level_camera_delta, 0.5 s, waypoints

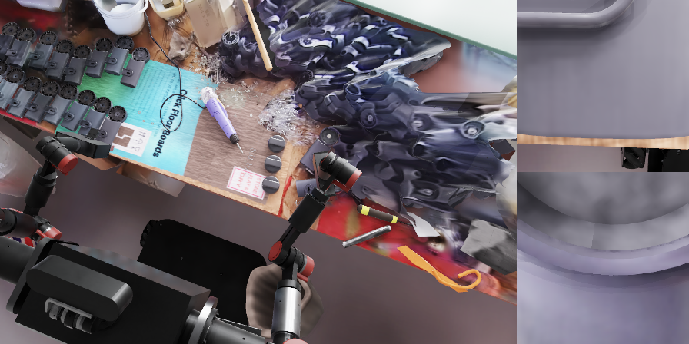R 211 1271 291, 10 100 1, 12 -1 -99, 70. L -543 1272 436, 11 94 33, 95 0 -33, 64. Camera 1304, 0 97 26, 100 0 0

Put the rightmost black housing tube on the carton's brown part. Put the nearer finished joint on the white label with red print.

R500504500500500498445 L499503500500501500448
